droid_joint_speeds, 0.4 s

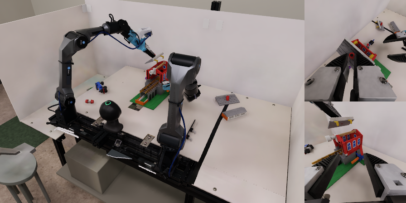R joints 2 97 -35 -53 -53 26, 394 -106 269, 68 69 -26, 71 -70 0, 70. L joints -16 107 -100 -29 51 44, 476 66 356, 49 -52 -71, -73 -68 -1, 14. Camera -543 -509 840, 71 40 -57, 49 -87 0

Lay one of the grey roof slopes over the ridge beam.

[0.00, 0.00, 0.00, 0.00, 0.00, 0.00, 0.25, 0.00, -0.01, 0.05, -0.02, -0.04, 0.03, 1.00]
